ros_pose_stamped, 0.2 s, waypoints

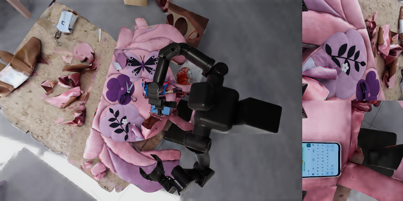R 244 41 161, -25 -4 -97, -13 99 -1, 103. L 265 440 315, 74 -31 -59, -39 -92 -1, 103. Camera 275 256 1536, 6 -17 -98, -95 -31 0
right_pose: {position: {x: 0.2440, y: 0.0413, z: 0.1612}, orientation: {x: 0.062, y: -0.990, z: 0.014, w: 0.128}}
right_gripper: {position: 0.1030}
left_pose: {position: {x: 0.2651, y: 0.4398, z: 0.3149}, orientation: {x: 0.873, y: -0.182, z: 0.444, w: 0.085}}
left_gripper: {position: 0.1030}

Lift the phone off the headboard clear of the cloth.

right_pose: {position: {x: 0.2426, y: 0.0453, z: 0.1498}, orientation: {x: 0.062, y: -0.990, z: 0.013, w: 0.127}}
right_gripper: {position: 0.0855}
